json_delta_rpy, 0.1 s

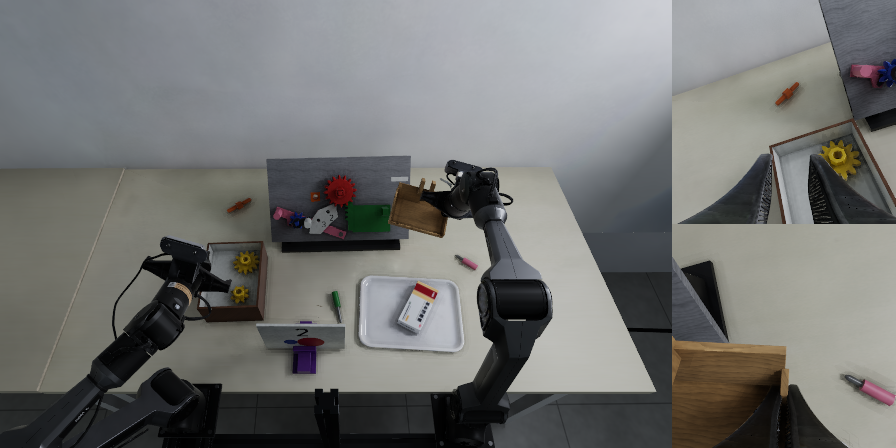R 443 -286 193, 38 3 -92, -21 -97 -12, 4. L 245 266 287, 87 3 -50, -13 -95 -29, 23. Camera -168 -41 1030, 56 3 -83, 4 -100 -1

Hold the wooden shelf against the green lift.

{"right": {"position": {"x": -8.6, "y": 24.6, "z": 4.2}, "rotation": {"roll": 1.1, "pitch": -0.5, "yaw": 0.4}, "grip": 0.00}, "left": {"position": {"x": 2.0, "y": -9.9, "z": -4.3}, "rotation": {"roll": 1.3, "pitch": -1.8, "yaw": -0.2}, "grip": 0.23}}
